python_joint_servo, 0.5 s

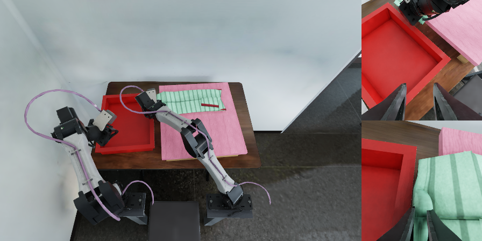R joints 45 143 124 -31 31 21, 497 130 108, 74 2 -67, 17 -98 15, 12. L joints 33 65 69 -76 41 63, 239 271 272, 55 -43 -72, -61 -79 1, 30. Camera -169 -3 1009, 53 -1 -85, 1 -100 2
right.servo_j([0.793, 2.501, 2.156, -0.548, 0.533, 0.367])
right.gripper.move(0.012)
left.servo_j([0.573, 1.139, 1.198, -1.321, 0.722, 1.105])
left.gripper.move(0.030)

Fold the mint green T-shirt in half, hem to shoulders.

right.servo_j([0.670, 2.204, 1.882, -0.359, 0.200, 0.602])
right.gripper.move(0.000)
